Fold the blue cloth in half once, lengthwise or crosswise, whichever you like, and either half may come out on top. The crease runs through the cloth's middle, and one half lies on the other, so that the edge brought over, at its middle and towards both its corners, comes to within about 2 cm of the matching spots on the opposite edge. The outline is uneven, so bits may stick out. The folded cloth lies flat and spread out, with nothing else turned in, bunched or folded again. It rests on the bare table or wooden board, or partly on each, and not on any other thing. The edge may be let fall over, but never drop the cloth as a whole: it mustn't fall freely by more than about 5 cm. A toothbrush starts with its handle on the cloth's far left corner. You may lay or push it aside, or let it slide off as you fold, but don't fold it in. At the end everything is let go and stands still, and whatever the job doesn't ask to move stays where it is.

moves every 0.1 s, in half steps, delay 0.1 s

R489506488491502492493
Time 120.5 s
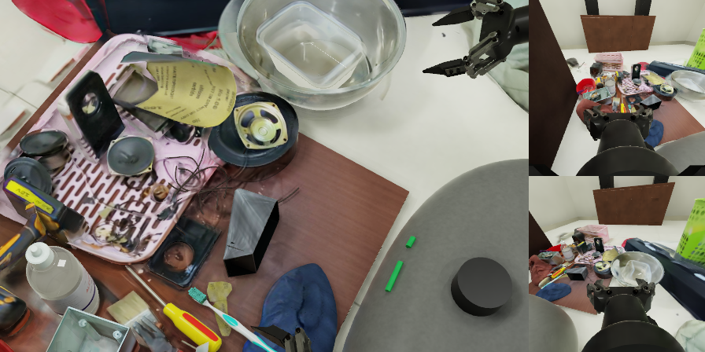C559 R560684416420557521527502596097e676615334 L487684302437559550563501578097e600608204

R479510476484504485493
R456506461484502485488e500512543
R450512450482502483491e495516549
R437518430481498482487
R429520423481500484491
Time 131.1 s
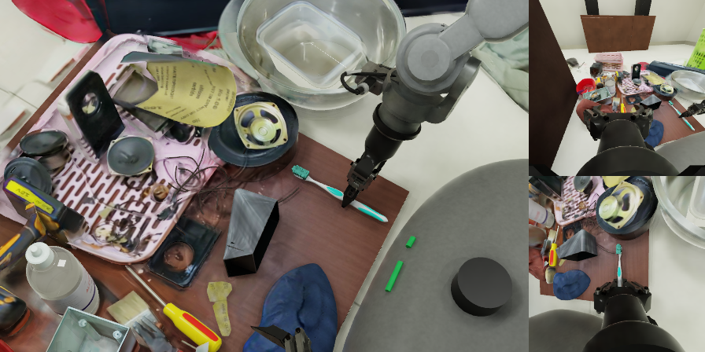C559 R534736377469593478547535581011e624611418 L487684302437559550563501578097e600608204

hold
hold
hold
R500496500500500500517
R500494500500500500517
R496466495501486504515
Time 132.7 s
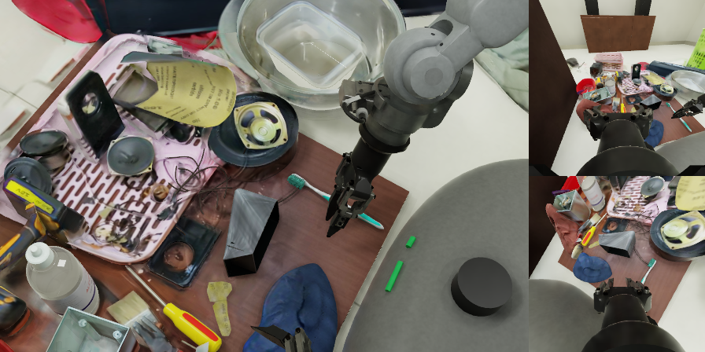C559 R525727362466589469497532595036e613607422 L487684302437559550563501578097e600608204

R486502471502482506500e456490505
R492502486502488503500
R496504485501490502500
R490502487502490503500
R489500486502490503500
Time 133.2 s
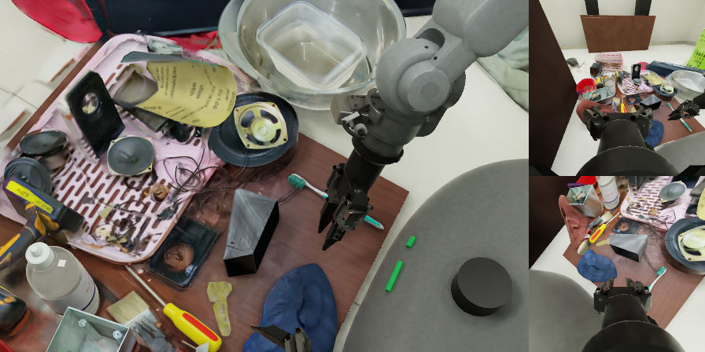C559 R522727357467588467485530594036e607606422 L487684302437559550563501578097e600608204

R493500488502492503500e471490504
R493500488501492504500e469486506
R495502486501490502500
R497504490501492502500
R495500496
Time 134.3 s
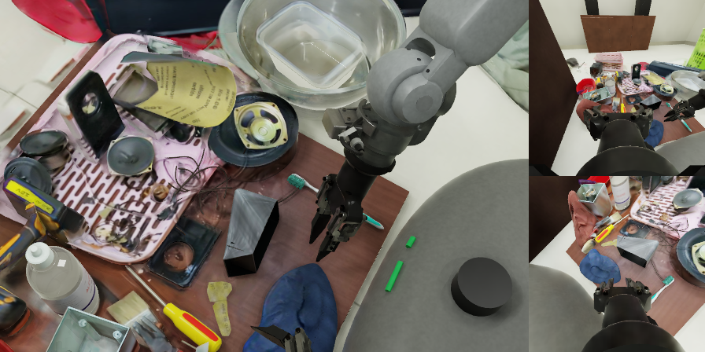C559 R519729353466588465476528593036e600606422 L487684302437559550563501578097e600608204

R494520485
R496516488e477504492
R496516491e476500495
R496514495
R498514494
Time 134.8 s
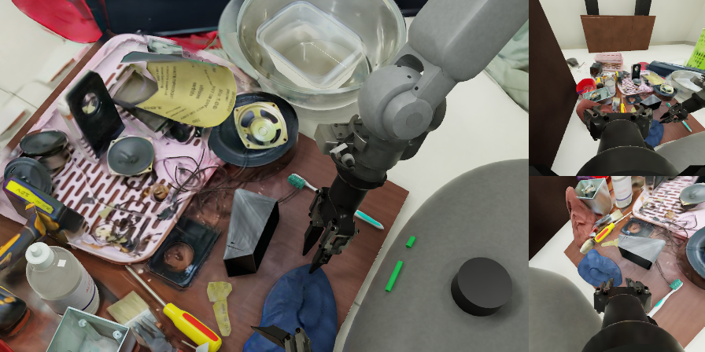C559 R517734351466588465476528593036e596608419 L487684302437559550563501578097e600608204

R498510494499500498488
R502508496499500498488
R503508498500500497477
R504508499502500499483
R504506499500500500479
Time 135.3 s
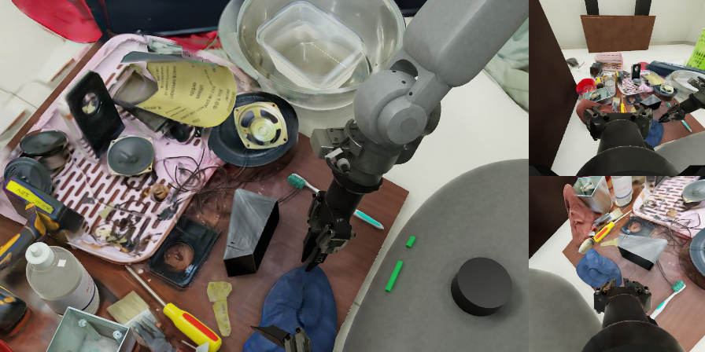C559 R516735351467588466476528593012e594609419 L487684302437559550563501578097e600608204

R506504498500500500487e493496500
R504504499499500498491e491496502
R502502499499498498491
R502500499500500500491
hold
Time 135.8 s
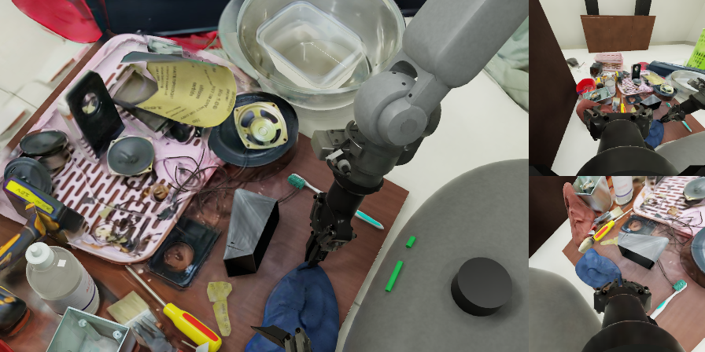C559 R517736351467588465476528593009e594609419 L487684302437559550563501578097e600608204

hold
hold
hold
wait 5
R500484503505500484491
R499466506509502468491
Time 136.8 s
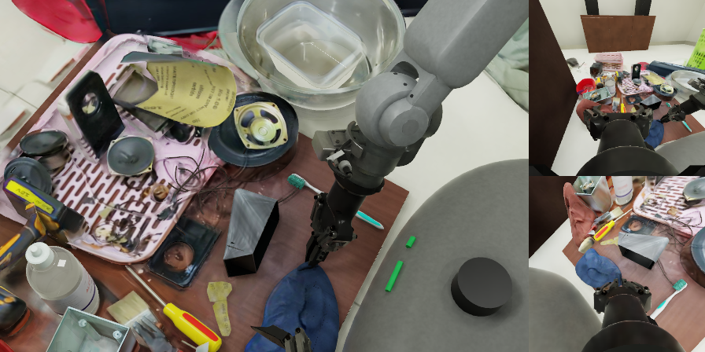C559 R520736351473590467479528594009e591608418 L487684302437559550563501578097e600608204

R480450500506506468491
R482452496506510468491e430472493
R486458498504514469491e415456494
R488462504504514469491
R497470510504518469491
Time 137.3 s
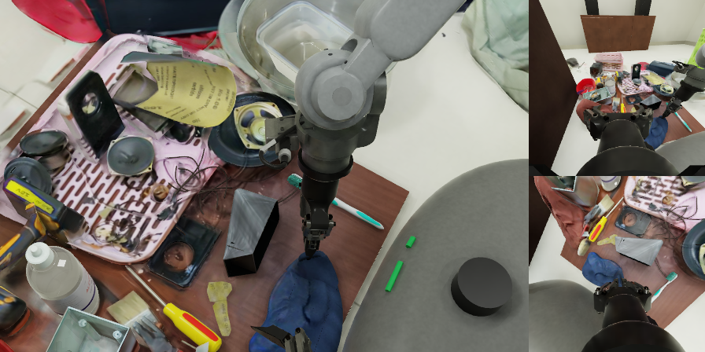C559 R518724351499596471499529596009e576599418 L487684302437559550563501578097e600608204

R494468512504522472491e426440488
R497466512504526475491e448446494
R495462516504528479491
R495464504504530482491
R486468495505532486491
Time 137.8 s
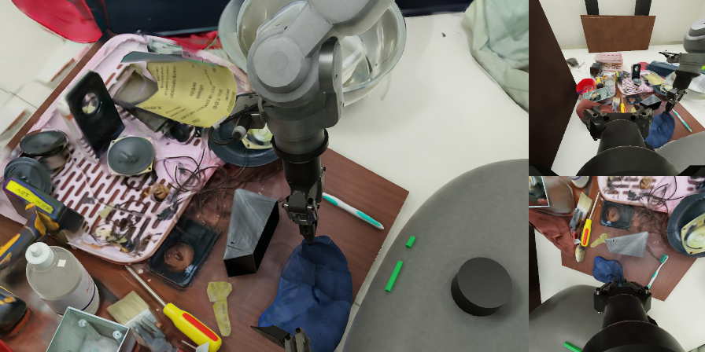C559 R519714352514595471530524592009e564589416 L487684302437559550563501578097e600608204

R479476476506534491491
R477484462507534492491
R474498442505530496491
R471510432503528500491e510568470
R475520434501528502491e523586468
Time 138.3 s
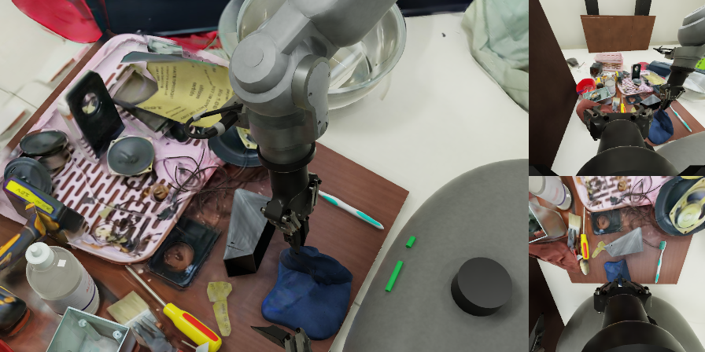C559 R513712343511596474557515581009e562592413 L487684302437559550563501578097e600608204

R470520437501530504491
R474510465501518504491
R484512469502514503491e522552476
R484518475506518505491e530564470
R488516461502518506491
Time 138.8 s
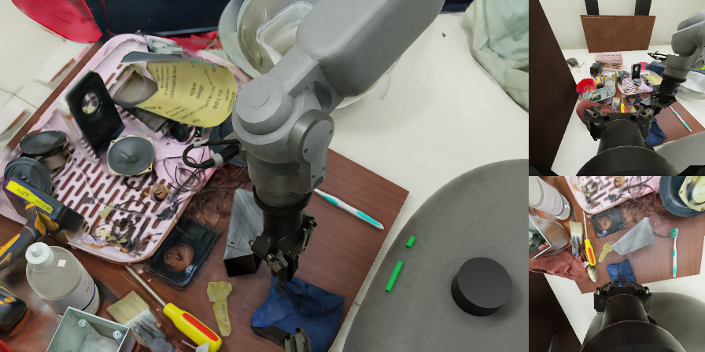C559 R510717333503597476571515568009e566607406 L487684302437559550563501578097e600608204

R485506474501512504491
R489506478502508503491e518538474
R490508483505510504491e521544472
R493508480505512504491
R489504486505508504491
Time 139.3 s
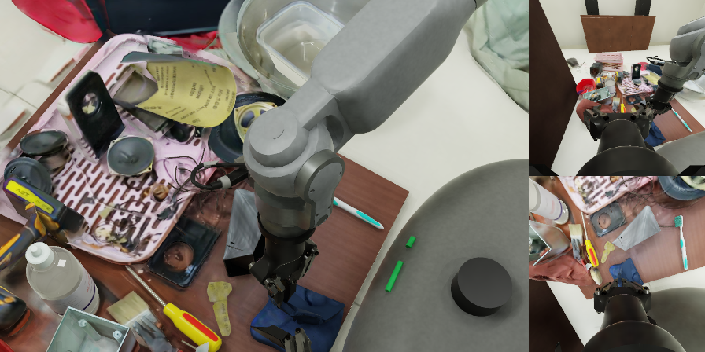C559 R507720328497598480578515561009e570616400 L487684302437559550563501578097e600608204

R494504482504506505491
R495508484504508505491e512524479
R499508486504506502491e512524479
R499502488
R495498496
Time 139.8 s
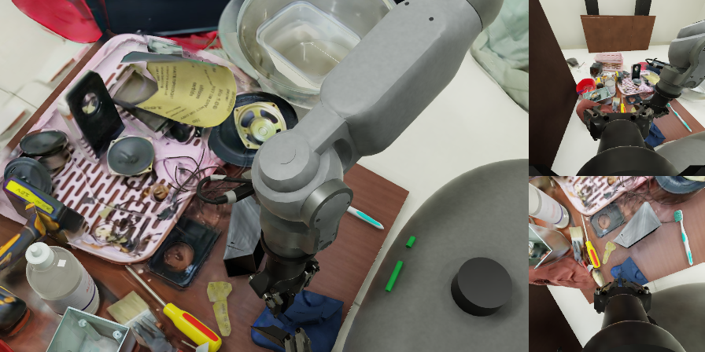C559 R506721325494598484580515558009e571619397 L487684302437559550563501578097e600608204

hold
hold
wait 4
R491498494500500500514
R484496489500500500513
R482484489498500501525
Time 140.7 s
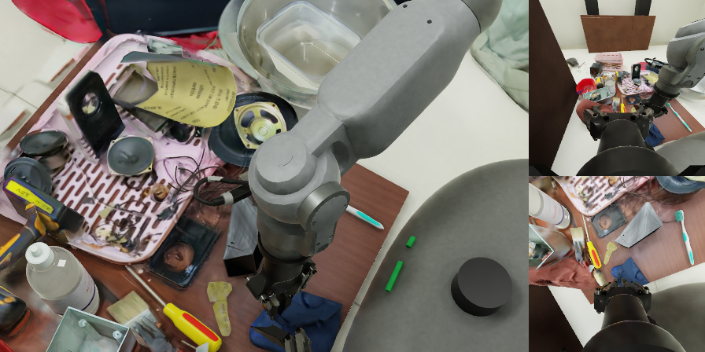C559 R505721324494598484580515558018e571619396 L487684302437559550563501578097e600608204

R481476492498500501517
R495450504500500500530
R511428512500498500522
R530422523498498501533e532484546
R544428529498500501522e545486554
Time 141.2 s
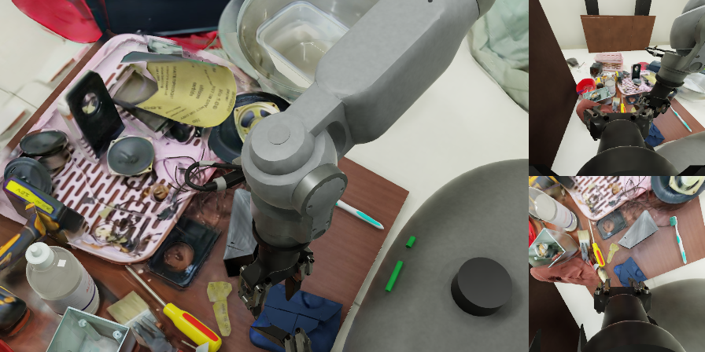C559 R505711326494599484580514558055e570617399 L487684302437559550563501578097e600608204

R554434529498500501520
R556436531498500501510
R533460520498500501505
R510484507
R502496499
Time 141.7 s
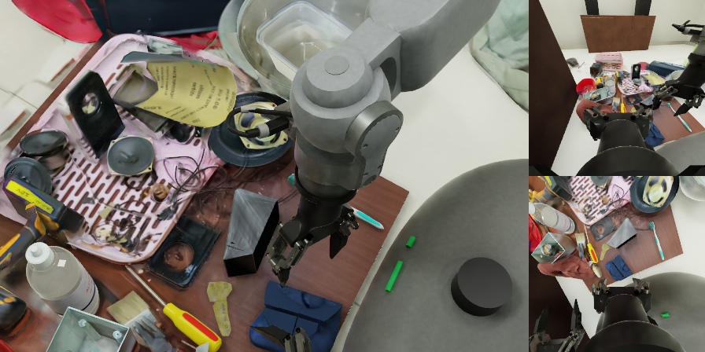C559 R516698332494598484581515557079e580613410 L487684302437559550563501578097e600608204

R500496497
R500496497
hold
hold
hold
hold
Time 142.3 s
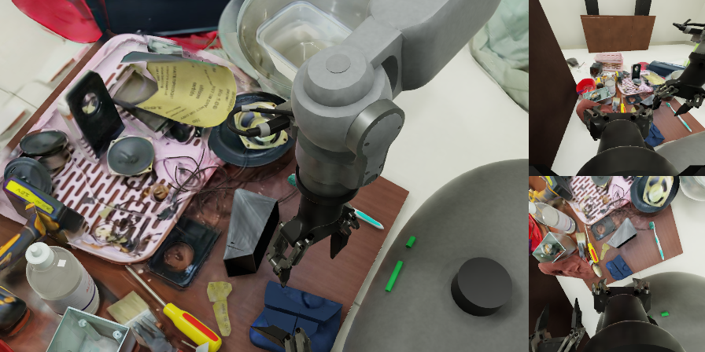C559 R516697332494598483580515558079e580613410 L487684302437559550563501578097e600608204

hold
hold
hold
hold
hold
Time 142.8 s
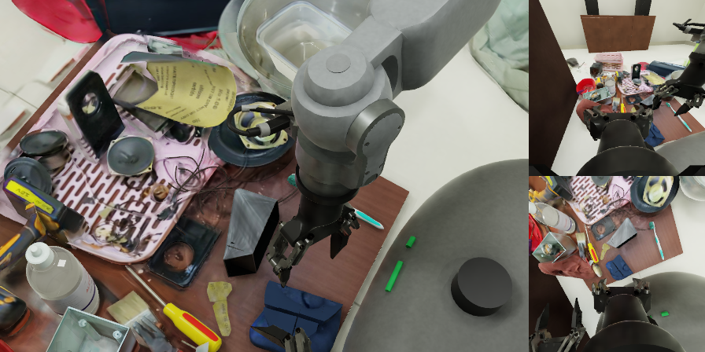C559 R516697332494598483580515558079e580613410 L487684302437559550563501578097e600608204

hold
hold
hold
hold
hold
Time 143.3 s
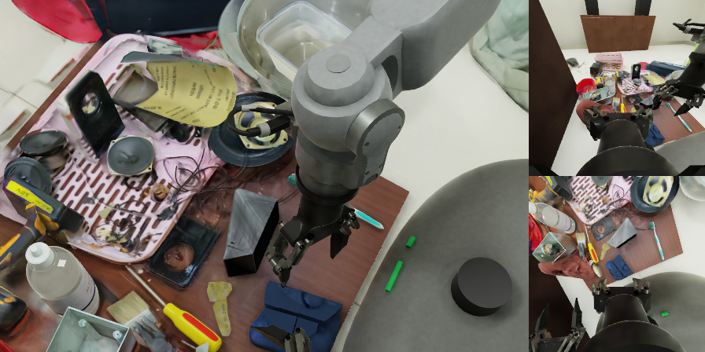C559 R516697332494598483580515558079e580613410 L487684302437559550563501578097e600608204

done
